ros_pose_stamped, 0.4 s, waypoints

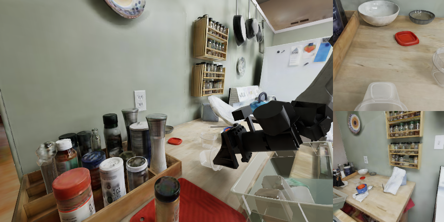R 308 290 47, 92 7 -40, 9 -100 2, 74. Camera 130 688 289, 74 -64 -20, -66 -75 -1
pose: {position: {x: 0.3077, y: 0.2901, z: 0.0465}, orientation: {x: -0.834, y: -0.041, z: -0.549, w: 0.017}}
gripper: {position: 0.0740}

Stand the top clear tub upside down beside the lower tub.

pose: {position: {x: 0.2907, y: 0.2888, z: 0.0800}, orientation: {x: -0.892, y: -0.041, z: -0.450, w: 0.018}}
